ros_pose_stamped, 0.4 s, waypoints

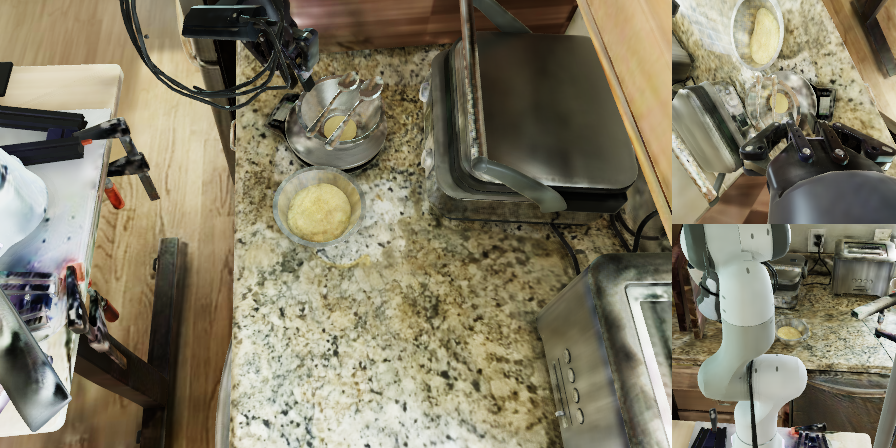R 484 132 101, 34 -25 -91, -75 52 -42, 30. Camera 498 -462 755, 4 46 -89, 100 -6 1
pose: {position: {x: 0.4842, y: 0.1317, z: 0.1008}, orientation: {x: -0.452, y: 0.865, z: -0.193, w: 0.095}}
gripper: {position: 0.0304}

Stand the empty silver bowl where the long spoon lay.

pose: {position: {x: 0.4953, y: 0.1263, z: 0.0736}, orientation: {x: -0.452, y: 0.865, z: -0.195, w: 0.096}}
gripper: {position: 0.0310}
